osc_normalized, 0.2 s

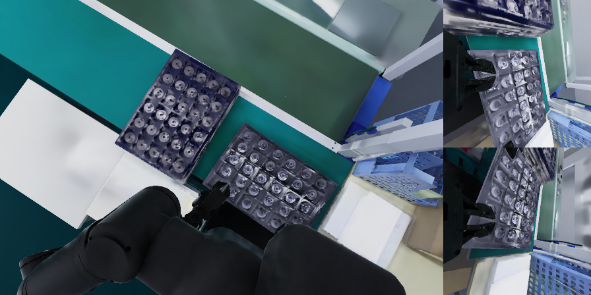R 102 -147 59, 74 20 -65, 25 -97 -1, 10. L 112 124 64, 61 -19 -77, -29 -96 0, 8. Camera 139 158 1024, 10 6 -99, 53 -85 0

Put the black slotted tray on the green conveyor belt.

[-0.001, -0.001, 0.004, 0.000, 0.000, 0.000, 1.00, -0.004, 0.000, 0.006, -0.004, 0.001, 0.001, 1.00]
